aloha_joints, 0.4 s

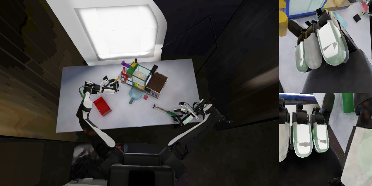R joints -79 -60 91 -95 94 -132, 263 -269 31, 30 36 -89, 91 -40 14, 37, tips 44 108 75, 49 45 80, 24 79 11, 36 79 -5, 51 78 -21. L joints 52 -80 126 76 -89 112, 532 218 79, 80 -35 -49, -51 -83 -22, 17, tips 21 -97 66, 22 -51 69, 16 -78 7, 32 -76 -5, 50 -74 -17. Camera 6 18 1191, 35 0 -94, 1 -100 1
[0.906, -1.403, 2.203, 1.320, -1.545, 1.949, 0.17, 0.021, -0.097, 0.066, 0.022, -0.051, 0.069, 0.016, -0.078, 0.007, 0.032, -0.076, -0.005, 0.050, -0.074, -0.017, -1.383, -1.051, 1.590, -1.664, 1.634, -2.312, 0.39, 0.044, 0.108, 0.075, 0.049, 0.045, 0.080, 0.024, 0.079, 0.011, 0.036, 0.079, -0.005, 0.051, 0.078, -0.021]

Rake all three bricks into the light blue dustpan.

[0.910, -1.395, 2.209, 1.315, -1.515, 1.942, 0.00, 0.021, -0.097, 0.066, 0.022, -0.051, 0.069, 0.016, -0.078, 0.007, 0.032, -0.076, -0.005, 0.050, -0.074, -0.017, -1.393, -1.118, 1.637, -1.671, 1.653, -2.326, 0.34, 0.044, 0.107, 0.074, 0.049, 0.046, 0.080, 0.024, 0.079, 0.011, 0.036, 0.079, -0.005, 0.051, 0.078, -0.021]
